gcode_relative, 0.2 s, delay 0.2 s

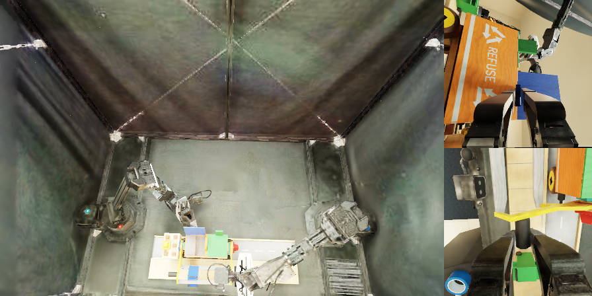R -226 -51 160, 1 24 -97, 100 0 1, 15. L -54 121 144, -68 -66 33, 43 0 90, 6. Camera -224 7 1240, 44 1 -90, 3 -100 0

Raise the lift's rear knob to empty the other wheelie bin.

T1 G91 G1 X25.5 Y-1.4 Z13.7 A-0.2 B0.0 C0.2 S0.0
T2 G91 G1 X-0.7 Y0.0 Z-0.1 A0.0 B0.0 C0.0 S0.0
